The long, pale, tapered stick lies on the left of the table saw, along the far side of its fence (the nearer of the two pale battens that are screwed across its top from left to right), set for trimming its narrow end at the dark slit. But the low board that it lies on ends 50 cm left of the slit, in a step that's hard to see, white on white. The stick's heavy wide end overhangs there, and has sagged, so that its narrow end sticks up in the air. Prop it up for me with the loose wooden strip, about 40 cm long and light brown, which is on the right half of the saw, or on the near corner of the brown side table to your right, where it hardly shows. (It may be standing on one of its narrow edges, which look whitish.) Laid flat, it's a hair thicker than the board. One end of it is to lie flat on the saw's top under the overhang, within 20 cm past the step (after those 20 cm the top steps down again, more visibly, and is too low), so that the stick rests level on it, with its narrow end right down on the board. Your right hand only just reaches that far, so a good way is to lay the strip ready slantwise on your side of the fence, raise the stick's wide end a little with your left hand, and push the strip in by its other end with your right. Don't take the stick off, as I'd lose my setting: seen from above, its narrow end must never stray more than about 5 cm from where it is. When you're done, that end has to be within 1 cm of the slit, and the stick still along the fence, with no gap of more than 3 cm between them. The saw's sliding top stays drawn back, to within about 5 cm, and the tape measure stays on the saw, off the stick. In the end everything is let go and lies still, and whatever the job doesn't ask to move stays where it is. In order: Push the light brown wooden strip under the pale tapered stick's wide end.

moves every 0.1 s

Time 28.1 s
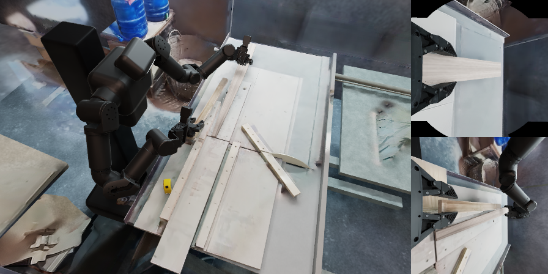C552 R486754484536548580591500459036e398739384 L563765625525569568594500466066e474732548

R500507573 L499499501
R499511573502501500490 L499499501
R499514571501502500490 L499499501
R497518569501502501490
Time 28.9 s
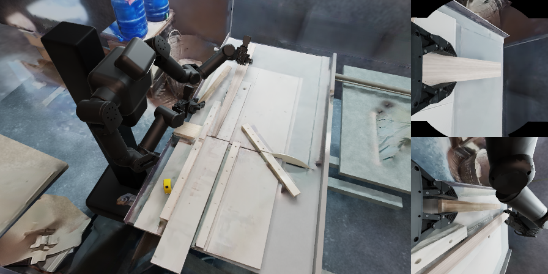C552 R488766531542548577588500452036e408749419 L563765626525569568594500466066e474732548

R497506521
R499501510e506498502
R499499504e505499498
R501498500
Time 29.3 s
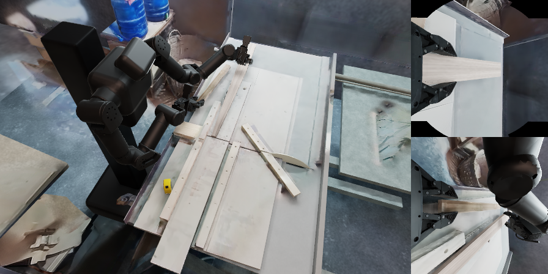C552 R487768535542547577588501452036e409748421 L563765626525569568594501466066e474732548

hold
hold
hold
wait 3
R501503505500502499490
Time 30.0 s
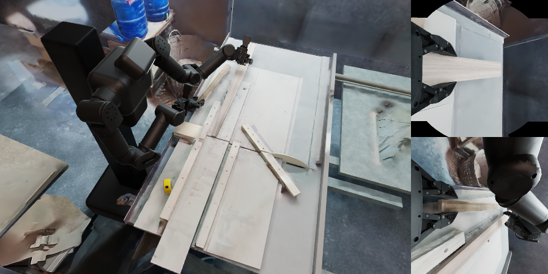C552 R488767535543547577587500452036e409748421 L563765626525569569594501466066e474732548

R502507509500505499490
R500510514500508500490
R500509517501510501490e515495503
R500505516501510500490
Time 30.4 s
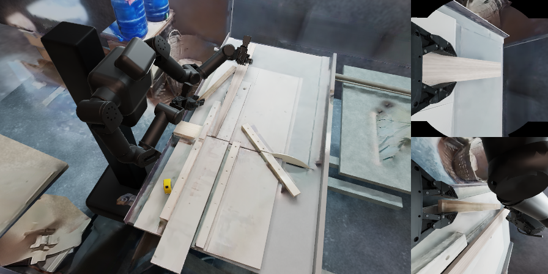C552 R488771540552546571580501440036e412747423 L563765626525569569594501466066e474732548

R504503510499510499490
R503503507499507499490 L500502501
R504507502497503497490 L500504501
R502505501 L500507501499500500490
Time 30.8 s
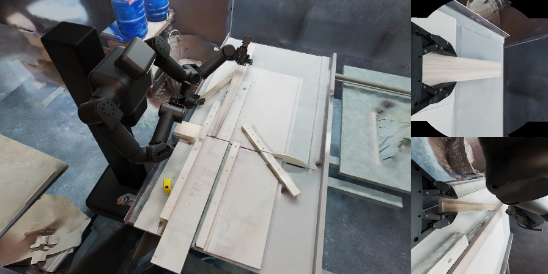C552 R490772542559546566574501433036e426741419 L563766626525569568594501466066e474732548

R500503502 L500508502498501500490
R500502501 L500507502
R500502501e505497499 L500506503
Re505497499 L500504502
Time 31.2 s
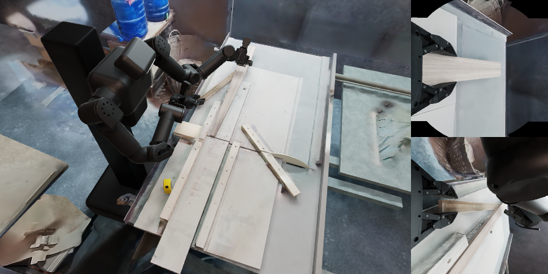C552 R490772542560545566574500433036e427741419 L563769626525570567593500464066e473732549

Re505497499
Re505497499
Re505497499
R500501500500500500514 L500500501500500500526
R500501500500500500514 L500500501499500500526
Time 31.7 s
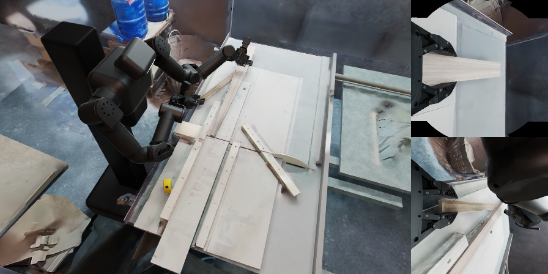C552 R490772542560546566574500433040e427741419 L563769626525570567594500465074e473732549

R500501500500500500513 L500500501499500500524
R500499500500500500506 L500501499499500500511
L501501498
L501501498
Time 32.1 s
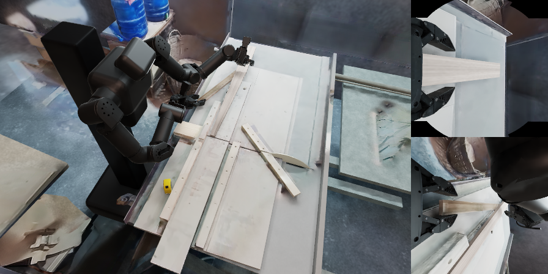C552 R489773542559546566574500433049e427740419 L563769627525570567594500465091e474732550

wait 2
R499494499 L500495499
R498488498 L500489499
R497475491 L499474495
R495466484 L497463491
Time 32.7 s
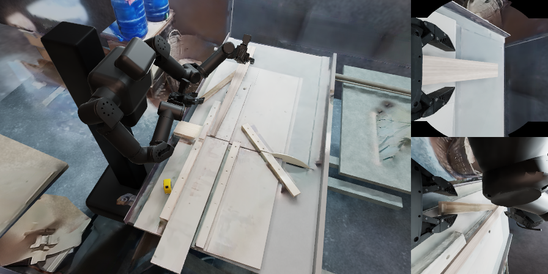C552 R487766540559546566575500433049e428740417 L562762625524571566594501465091e475731549

R496462478 L497458487
R496463476 L496460485
R499473481 L498471488
R500482488 L499481492
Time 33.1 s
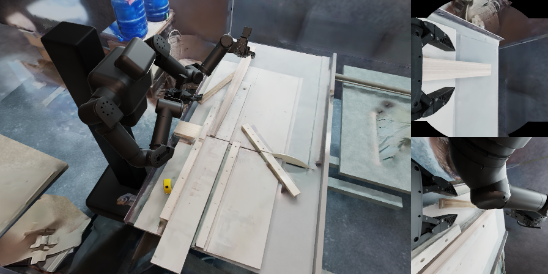C552 R485753533559546566575500433049e429739412 L561749620525570567594500465091e478729545

R500493494 L499492496e506497491
R501498497 L500497499e504498493
R501501498
R501501498
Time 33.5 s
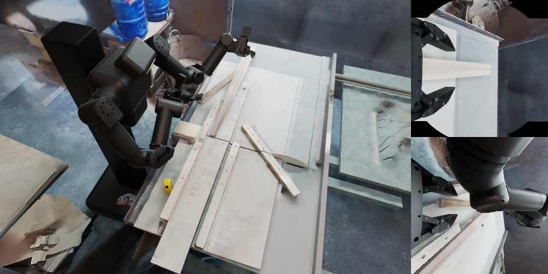C552 R485752532559546566575500433049e429739412 L560748619525570566594500465091e480729543

R501501499
R501501499
hold
hold
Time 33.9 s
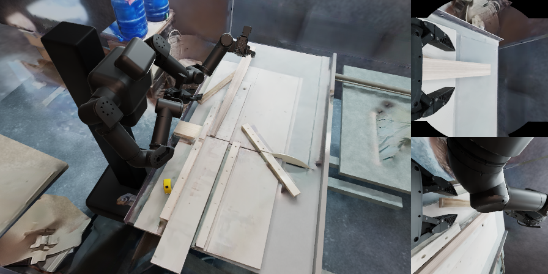C552 R485752532559546566575500433049e429739412 L560748619525570567594500465091e480729543

hold
hold
hold
hold
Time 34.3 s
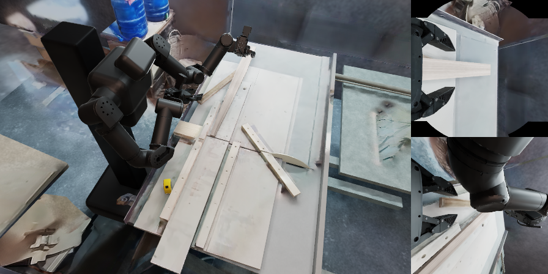C552 R485752532559546566574500433049e429739412 L560748619525570567594500465091e480729543

hold
hold
hold
hold
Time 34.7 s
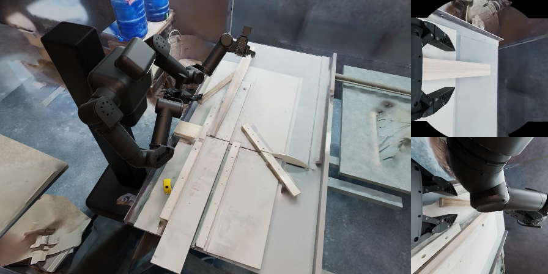C552 R485752532559546566574500433049e429739412 L560748619525570567594500465091e480729543

done
